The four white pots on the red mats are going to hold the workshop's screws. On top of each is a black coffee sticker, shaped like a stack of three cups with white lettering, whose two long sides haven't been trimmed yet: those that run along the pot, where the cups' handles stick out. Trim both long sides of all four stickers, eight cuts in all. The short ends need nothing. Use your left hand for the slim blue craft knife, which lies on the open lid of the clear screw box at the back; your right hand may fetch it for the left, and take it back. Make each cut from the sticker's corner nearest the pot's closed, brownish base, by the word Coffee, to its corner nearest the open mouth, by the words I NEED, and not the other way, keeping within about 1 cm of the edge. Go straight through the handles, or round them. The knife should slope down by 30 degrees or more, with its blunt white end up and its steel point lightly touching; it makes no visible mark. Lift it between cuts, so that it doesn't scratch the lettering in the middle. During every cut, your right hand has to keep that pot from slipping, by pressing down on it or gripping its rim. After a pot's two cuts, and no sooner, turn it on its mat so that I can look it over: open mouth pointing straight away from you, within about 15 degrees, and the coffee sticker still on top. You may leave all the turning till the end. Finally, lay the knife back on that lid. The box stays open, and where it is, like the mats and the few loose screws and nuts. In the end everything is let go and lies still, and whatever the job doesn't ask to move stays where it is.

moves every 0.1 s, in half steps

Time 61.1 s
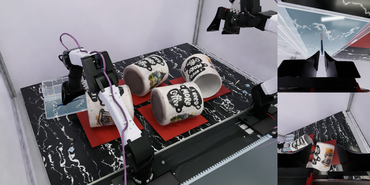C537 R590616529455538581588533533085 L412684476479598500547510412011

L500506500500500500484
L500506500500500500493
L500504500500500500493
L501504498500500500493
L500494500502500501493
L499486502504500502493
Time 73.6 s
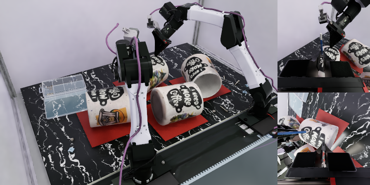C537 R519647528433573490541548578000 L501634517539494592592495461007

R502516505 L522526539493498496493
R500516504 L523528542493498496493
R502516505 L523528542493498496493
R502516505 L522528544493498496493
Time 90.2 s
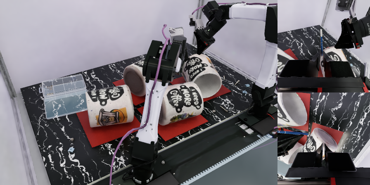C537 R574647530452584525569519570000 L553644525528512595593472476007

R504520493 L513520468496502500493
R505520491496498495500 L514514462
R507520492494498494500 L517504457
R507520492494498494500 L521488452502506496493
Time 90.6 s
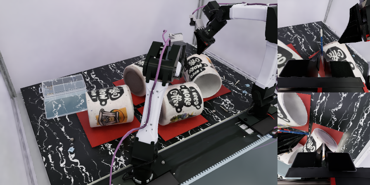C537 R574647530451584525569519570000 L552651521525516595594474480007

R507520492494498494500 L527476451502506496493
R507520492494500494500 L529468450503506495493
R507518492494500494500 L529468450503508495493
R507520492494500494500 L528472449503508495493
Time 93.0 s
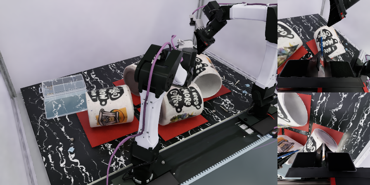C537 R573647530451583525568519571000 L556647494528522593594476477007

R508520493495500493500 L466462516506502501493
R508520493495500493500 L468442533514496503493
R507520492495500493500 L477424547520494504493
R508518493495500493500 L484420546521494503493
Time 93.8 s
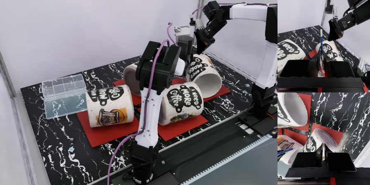C537 R573647530451583525568519571000 L554634506526510596594476477007

R508520493495500493500 L529452580524500486493
R508520493495500493500 L531450576523500483493
R508520493495500493500 L522458555519500485493
R507520492495500493500 L522470544515502485493
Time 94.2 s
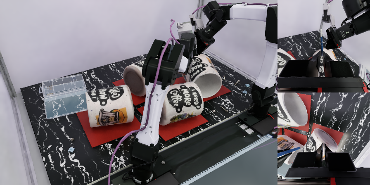C537 R573647530451583525568519571000 L559631517526501597593473475007

R508520493495500493500 L520480534512502486493
R508520493495500493500 L525486534510504485493
R508520493495500493500 L525492530507504488493
R507520490495500493500 L523492524506506489493
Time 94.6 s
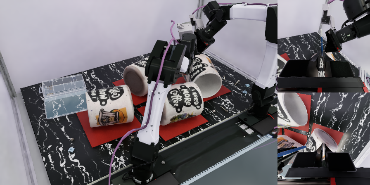C537 R573647530451583525568519571000 L562632522526498597592470475007

R507520490495500493500 L523486520507506490493
R508520493495500493500 L523484517507506490493
R508520493493500492500 L524486515507506490493
R508520493493500492500 L523488517507506492493
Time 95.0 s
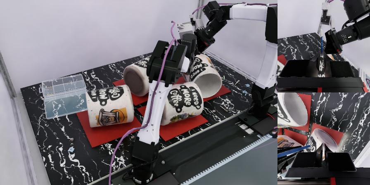C537 R573647530451583525568519571000 L563632524527496596591469474007

R507520492493500492500 L519488515507506492493
R507520492493500492500 L517486511506504494493
R508520493493500492500 L513484505506504494493
R508520493493500492500 L511482504506504494493
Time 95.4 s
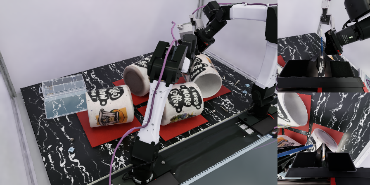C537 R573647530451583525568519571000 L564633525527496596591468473007

R508520493493500492500 L510482503506504494493
R508518493493500492500 L509484505506504494493
R508520493493500492500 L508486502505504496493
R508520493493500492500 L505492503
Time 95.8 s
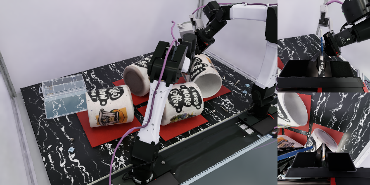C537 R573647530451583525568519571000 L565631526528493596590466471007

R507520490493500492500 L503498499
R507520490493500492500
R507520490493500492500
R508520493493500492500
R508520493493500492500
R508520493493500492500
R508520493493500492500 L500514500
R508520493493500492500 L500528500
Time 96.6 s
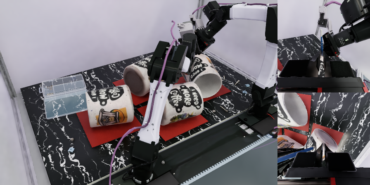C537 R573647530451583525568519571000 L566630526529492595589466470007

R509520491493500492500 L500536500
R507520490493500492500 L496540498
R507520490493500492500 L496538495
R507520490493500492500 L495534493
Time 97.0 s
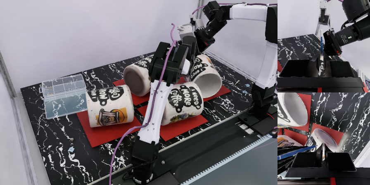C537 R573647530451583525568519571000 L566633526529491595589466470007

R508520493493500492500 L497530489
R508518493493500492500 L497528489
R508520493493500492500 L500528484494498503493
R508520493493500492500 L503524481494498503493
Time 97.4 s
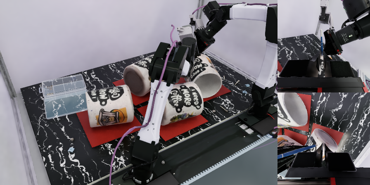C537 R573647530451583525568519571000 L566634526529491595589466470007

R508520493493500492500 L507524474494498503493
R508518493493500492500 L513522468495498502493
R507520490493500492500 L519522460494500503493
R507518490493500492500 L520522454491500504493
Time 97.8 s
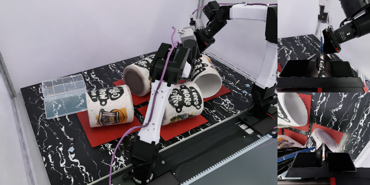C537 R573647530451583525568519571000 L567635524528488595589465470007

R507520490493500492500 L521524450490500506493
R508520493493500492500 L520524447487500507493
R508520493493500492500 L514526446489500508493
R508520493493500492500 L509526446489498508493
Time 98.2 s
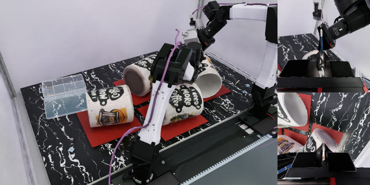C537 R573647530451583525568519571000 L570635518529488595588465469007

R508520493493500492500 L502526446489498508493
R508518493493500492500 L496526448488498509493
R509520491493500492500 L495526447488498509493
R507520490493500492500 L495526447487498511493
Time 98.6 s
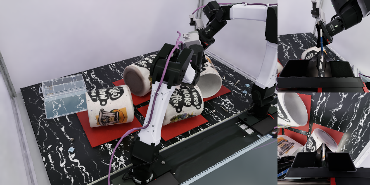C537 R573647530451583525568519571000 L571635513529488595588465469007

R507520490493500492500 L496524445487498511493
R507520490493500492500 L496524445488498509493
R508520493493500492500 L496524445488498509493
R508520493493500492500 L496524448488498509493
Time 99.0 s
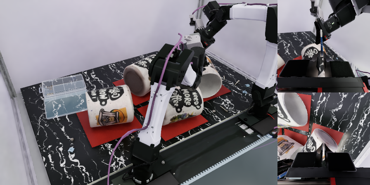C537 R573647530451583525568519571000 L571635506529490595588464469007

R508520493493500492500 L496524448490498510493
R508518493493500492500 L496524448489498512493
R508518493495500493500 L495524447489498512493
R508518493495500493500 L495524447489496512493
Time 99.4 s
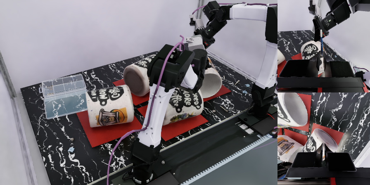C537 R573647530451583525568519571000 L572634500530490595588464469007

R508518493493500492500 L493524451489496512493
R508520493493500492500 L490524456489496512493
R508520493493502492500 L488524464489496512493
R508518493493502492500 L487524470492496511493
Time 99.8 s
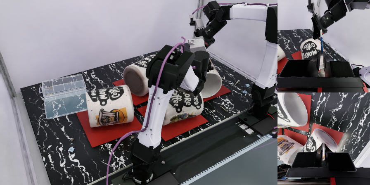C537 R573647530451583525568519571000 L573634496530491595588464469007

R510518494495502493500 L488500480492496511493
R510518494495502493500 L490478490492498511493
R510518494493502492500 L489476492492498511493
R511502492498502495500 L490470493495498509493
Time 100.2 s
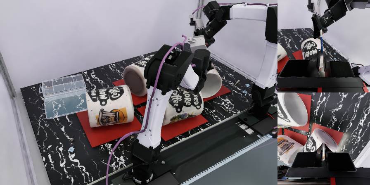C537 R573647530451583525568519571000 L572633495530495595589465470007

R512488491503502499500 L489470492499496506493
R513476489504502500500 L489474492
R511468488508500502500 L489472492501496503493
R510462485508500502500 L489466492
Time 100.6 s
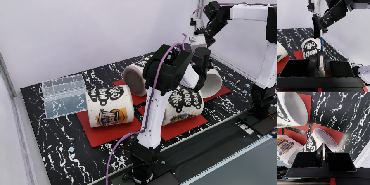C537 R574647530450583526568519571000 L572633494530496595589466470007

R509456487510500503500 L490464493
R507450490511500504500 L490464493
R506446494513500505500 L490464493504498500493
R505444496515500506500 L490466493
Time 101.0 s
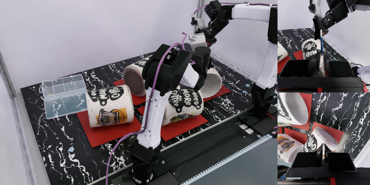C537 R575646528450583526568519571000 L572631494530496595589465470007

R504444497515502506500 L490466493
R503448499515502506500 L489468492
R502454501513502505500 L488470493
R504460502511502504500 L489472494
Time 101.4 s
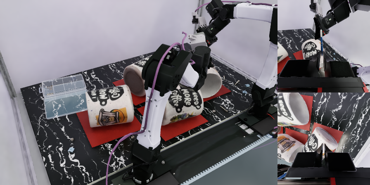C537 R575644528449582527568518571000 L572631494530495595589465470007

R504462502511502504500 L489474494
R504462502511502504500 L489474494
R502462501511502504500 L489476494
R502464501510502503500 L493484496
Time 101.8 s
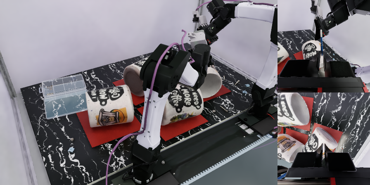C537 R575641528449581530568517572000 L571627493530493595589465470007

R503474504508502502500 L496498500
R502486505 L499510502
R499492506 L499512502
R497494505 L501508503
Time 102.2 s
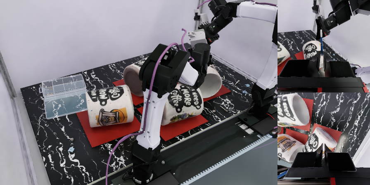C537 R576640528449580531568516571000 L571627493529494595589466470007

R497492505 L502506501
R497492505 L502506501
R495494504 L502506501
R496498503 L502504501
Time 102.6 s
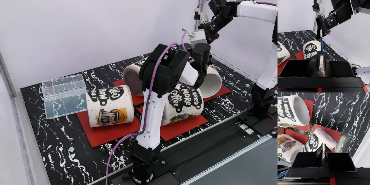C537 R576639528448579532568515572000 L571627493529494595589466470007

L502504501
L502504501
R496496495496502500500 L500500496501502507493
R493490487493502501500 L500494491500506513493
R488484475489504503500 L496486482498512524493
R486484463483506502500 L494476474496516532493
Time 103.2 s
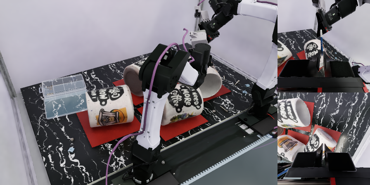C537 R575636528448579532569516571000 L571629492531498595591472470007

R482484449478508502500 L490462460495524538493
R481480442474510502500 L489456453496528541493
R481486439471510503500 L485470448494530545493
R484492437468512501500 L480490448489532549493
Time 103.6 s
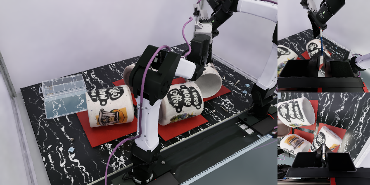C537 R572632522448581527571523567000 L570621486542505591591488459007

R485500435464512499500 L479510443486534551493
R483502431462512498500 L478516440483536552493
R481506430461512497500 L475518434484538550493
R479512429459512496500 L475516429484538546493
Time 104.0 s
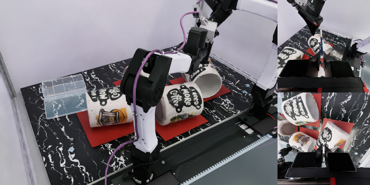C537 R570630514450584520575531559000 L567621478552521583584506446007

R480516428455512494500 L471518423483540543493
R478516427454512493500 L471518420482542542493
R478514424455512491500 L469520415481546540493
R477514421453512490500 L466522411480548537493
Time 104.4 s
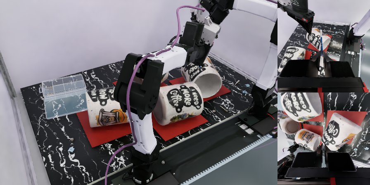C537 R567631506453588509579537550000 L563621469560537571571517431007

R479514418452514488500 L464528403476550535493
R480514416452514488500 L464532399476550532493
R479514413451516485500 L463536396471552528493
R481514410451516482500 L462540390470552522493
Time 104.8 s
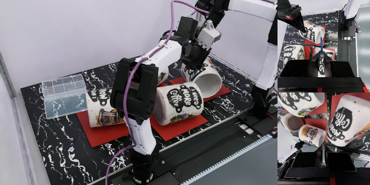C537 R564632496458591496583540538000 L557624457566552553552519417007

R481512410450516479500 L458544388467552519493
R481514410451518478500 L460546385466552513493
R488510430459514482500 L473534408471542507493
R490512426459516480500 L474538410471542503493
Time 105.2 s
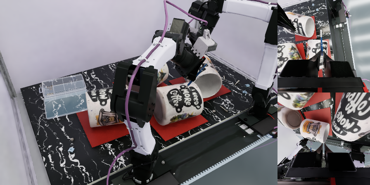C537 R561634486465592483588539527000 L551630446570564533533512406007

R488510425459516475500 L471540411471542498493
R488510430462514477500 L474536422474536497493
R489512428463514475500 L475542429478534495493
R495514434466516475500 L481548435481534492493
